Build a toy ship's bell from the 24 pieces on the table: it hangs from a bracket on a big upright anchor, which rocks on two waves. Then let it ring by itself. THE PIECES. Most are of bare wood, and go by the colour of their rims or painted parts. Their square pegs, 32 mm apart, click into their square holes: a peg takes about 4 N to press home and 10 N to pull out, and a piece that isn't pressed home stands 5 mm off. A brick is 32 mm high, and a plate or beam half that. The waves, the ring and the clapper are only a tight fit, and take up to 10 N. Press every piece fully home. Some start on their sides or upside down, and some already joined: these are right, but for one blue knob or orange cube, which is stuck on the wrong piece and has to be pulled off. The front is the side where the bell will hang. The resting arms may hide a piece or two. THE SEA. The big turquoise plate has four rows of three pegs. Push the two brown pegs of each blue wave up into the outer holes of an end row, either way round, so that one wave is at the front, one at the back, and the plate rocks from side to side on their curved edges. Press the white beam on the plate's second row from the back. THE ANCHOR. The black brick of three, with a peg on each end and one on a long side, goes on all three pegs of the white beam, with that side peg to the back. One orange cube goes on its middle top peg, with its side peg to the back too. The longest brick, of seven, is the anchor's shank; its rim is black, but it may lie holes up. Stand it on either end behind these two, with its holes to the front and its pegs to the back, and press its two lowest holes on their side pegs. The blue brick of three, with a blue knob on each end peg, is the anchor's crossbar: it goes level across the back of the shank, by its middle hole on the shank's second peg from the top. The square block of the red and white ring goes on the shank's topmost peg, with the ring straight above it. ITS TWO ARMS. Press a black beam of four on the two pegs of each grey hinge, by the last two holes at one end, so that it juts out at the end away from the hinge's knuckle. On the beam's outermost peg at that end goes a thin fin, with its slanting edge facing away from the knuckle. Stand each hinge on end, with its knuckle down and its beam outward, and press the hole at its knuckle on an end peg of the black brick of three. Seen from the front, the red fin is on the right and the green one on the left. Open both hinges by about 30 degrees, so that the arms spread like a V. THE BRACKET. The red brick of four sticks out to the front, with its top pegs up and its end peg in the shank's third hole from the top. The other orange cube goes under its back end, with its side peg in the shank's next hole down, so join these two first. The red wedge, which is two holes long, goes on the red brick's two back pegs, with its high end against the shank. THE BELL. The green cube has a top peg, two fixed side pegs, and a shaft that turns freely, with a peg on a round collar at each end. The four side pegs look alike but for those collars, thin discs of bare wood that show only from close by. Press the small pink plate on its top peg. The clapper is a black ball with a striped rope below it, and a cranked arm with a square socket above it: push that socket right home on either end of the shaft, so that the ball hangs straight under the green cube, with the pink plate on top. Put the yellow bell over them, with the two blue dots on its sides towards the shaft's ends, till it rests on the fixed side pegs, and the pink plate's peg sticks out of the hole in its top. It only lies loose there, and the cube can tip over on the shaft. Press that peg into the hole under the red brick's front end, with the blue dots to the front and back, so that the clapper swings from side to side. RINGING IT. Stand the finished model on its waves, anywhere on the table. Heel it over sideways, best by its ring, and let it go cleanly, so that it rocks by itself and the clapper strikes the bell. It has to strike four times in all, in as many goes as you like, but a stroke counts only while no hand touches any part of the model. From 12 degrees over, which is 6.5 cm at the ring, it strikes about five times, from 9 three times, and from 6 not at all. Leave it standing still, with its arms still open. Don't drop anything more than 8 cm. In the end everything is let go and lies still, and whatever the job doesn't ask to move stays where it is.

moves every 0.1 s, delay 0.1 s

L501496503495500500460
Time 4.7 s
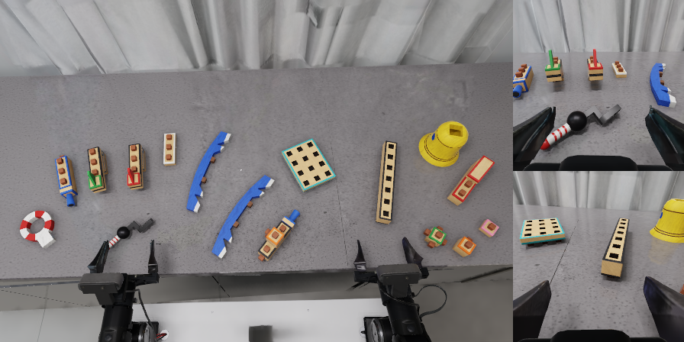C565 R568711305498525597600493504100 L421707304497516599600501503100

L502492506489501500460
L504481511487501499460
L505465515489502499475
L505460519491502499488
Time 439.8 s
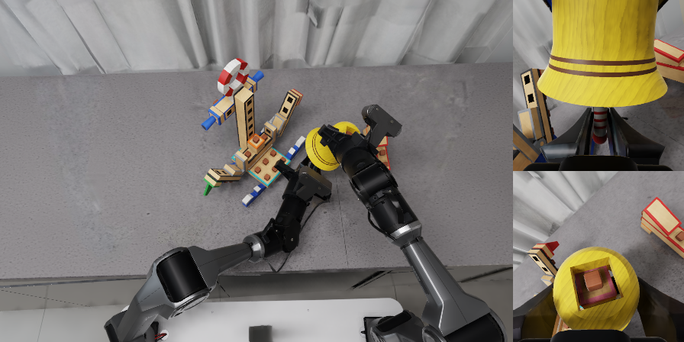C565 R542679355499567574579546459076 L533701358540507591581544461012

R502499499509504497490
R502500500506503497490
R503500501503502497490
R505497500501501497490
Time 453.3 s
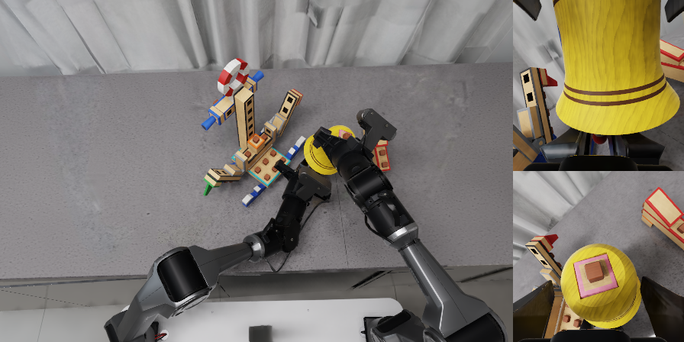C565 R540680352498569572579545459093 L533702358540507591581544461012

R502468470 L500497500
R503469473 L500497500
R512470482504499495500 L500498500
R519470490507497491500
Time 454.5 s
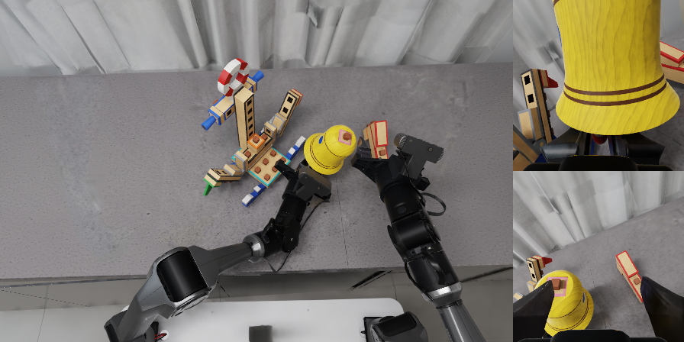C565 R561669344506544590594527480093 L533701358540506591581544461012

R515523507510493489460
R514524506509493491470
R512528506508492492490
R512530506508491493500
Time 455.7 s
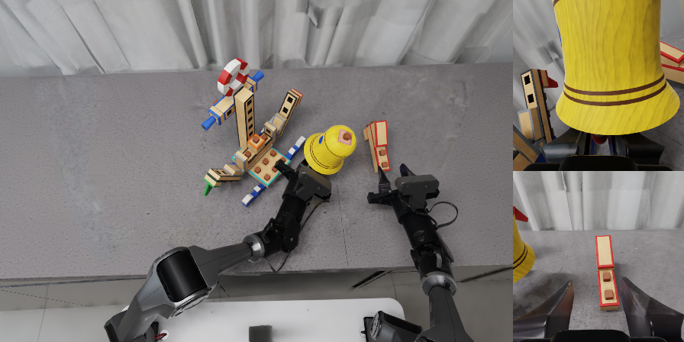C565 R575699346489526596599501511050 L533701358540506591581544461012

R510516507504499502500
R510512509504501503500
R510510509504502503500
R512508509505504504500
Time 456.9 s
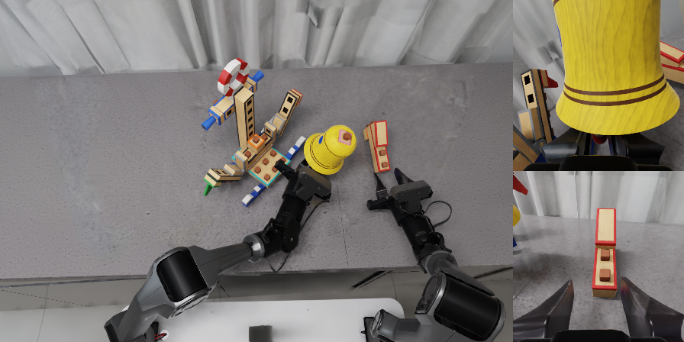C565 R577712350482524595598496520050 L533701358540506591581544461012

R509495504503505505500
R509494504503505505500
R508494504503505505500
R508495503503505504500
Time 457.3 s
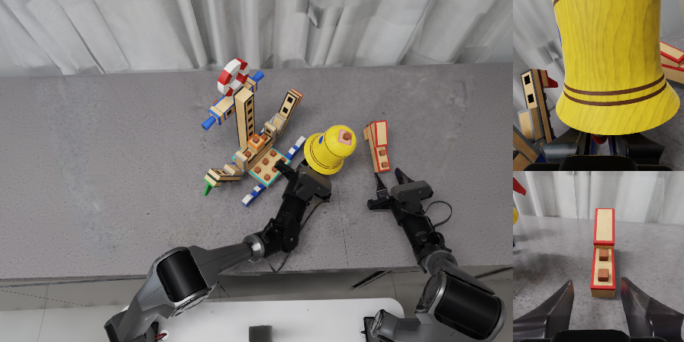C565 R578712350482523596598497519050 L533701358540506591581544461012

R506496502502504503500
R503498501
hold
hold
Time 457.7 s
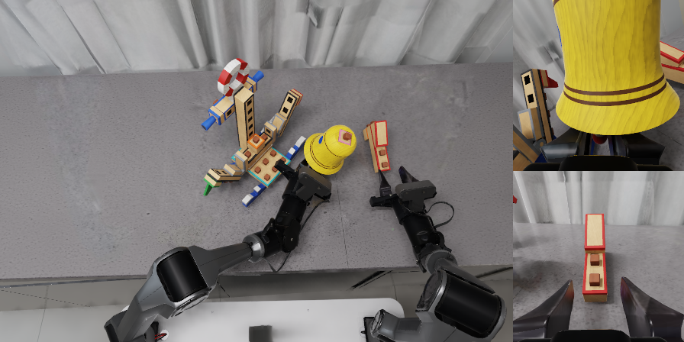C565 R580711351486521597599499514050 L533701358540506591581544461012

R498500500
hold
hold
hold
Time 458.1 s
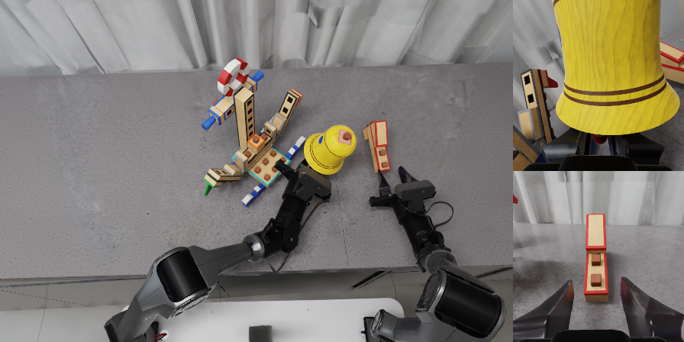C565 R579711351486521597599499515050 L533701358540506591581544461012

hold
R498502508
R497504517
R497505524
R499503526
R501501520
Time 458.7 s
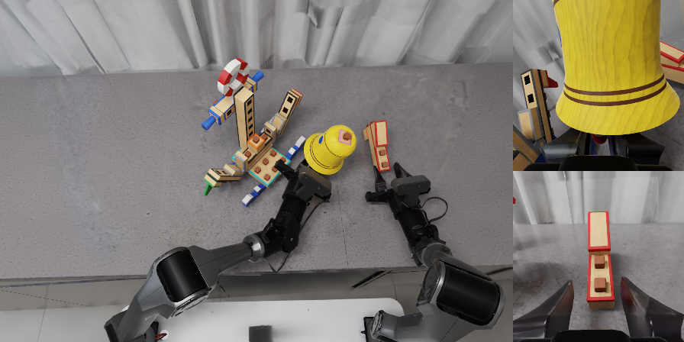C565 R577713355485521597599502515050 L533701358540506591581544461012

R501500517
R501499515
R500499515
R500498513
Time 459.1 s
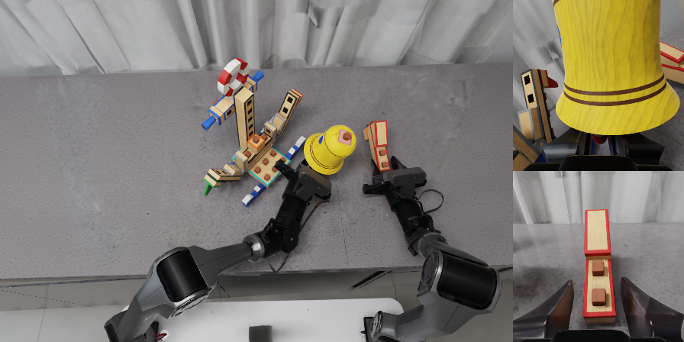C565 R577714360485522597599502514050 L533701358540506591581544461012

R500497511
R501496510
R500496510502499498500
R500496510
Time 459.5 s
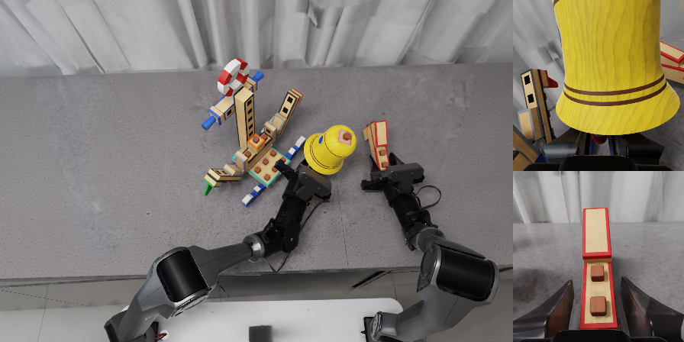C565 R577715363486522596599502514050 L533701358540506591581544461012

R500495508502499498500
R500493507502499497500
R500492505502500497500
R500493504502500497500
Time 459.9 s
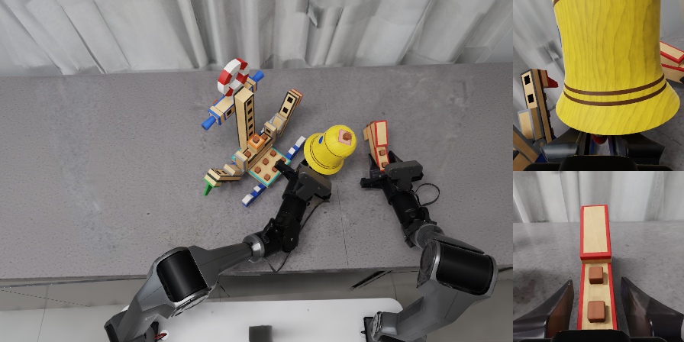C565 R576716365485522596599502515050 L533701358540506591581544461012

R500494503502500497500
R500493503502499497500
R500494502502499498460
R500495502501499499460
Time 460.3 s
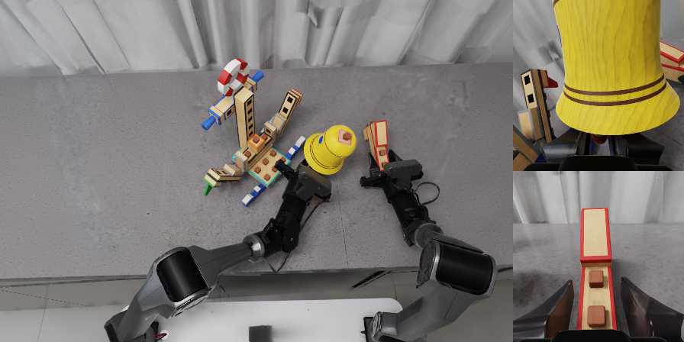C565 R577716366486522597599501514042 L533701358540506591581544461012

R500497500501499499465
R500498500501500499469
R500498500501500500469
R500498500501500500469
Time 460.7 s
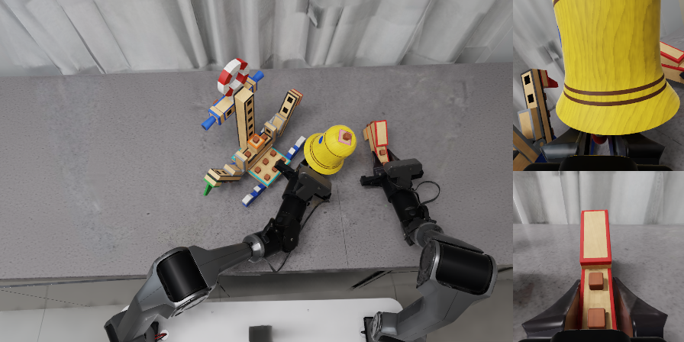C565 R577715366486521597599500514031 L533701358540506591581544461012

R500498500
hold
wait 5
R499485499 L495500491498503498490
R497472499 L490499482496507495490
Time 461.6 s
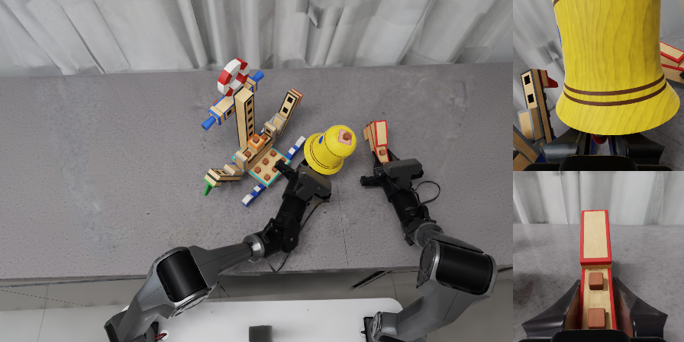C565 R577715366486521597599500515031 L532701358540506591581544461012

R493462495500500500490 L488499477495509493490
R488459493500500499490 L490500476495510492490
R488466492 L492502481496508494490
R486469490499502499490 L492504483496508495490
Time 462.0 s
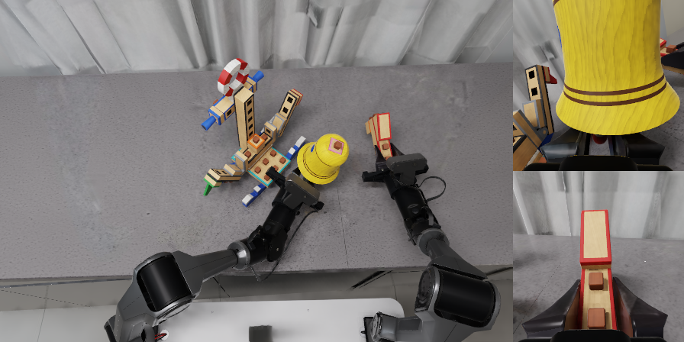C565 R574703364486519597599498515031 L529700350549507587580536452012

R484469488 L491504484496507495490
R483469487499503499490 L490504484496507495490
R484468486499503500490 L489505484495506494490
R484468485499503500490 L488505484495506494490
